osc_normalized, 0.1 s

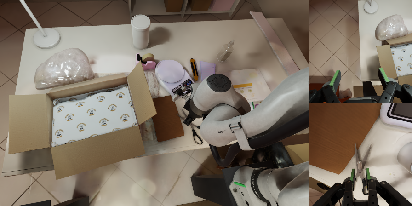R 317 -281 43, -1 -2 -100, 65 -76 0, 30. L 352 542 412, 49 1 -87, 1 -100 0, 91. Camera 109 -14 809, 37 -13 -92, -16 -98 8

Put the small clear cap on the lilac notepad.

[-0.001, -0.001, -0.015, 0.000, 0.000, 0.000, 0.33, 0.000, 0.000, 0.000, 0.000, 0.000, 0.000, -1.00]
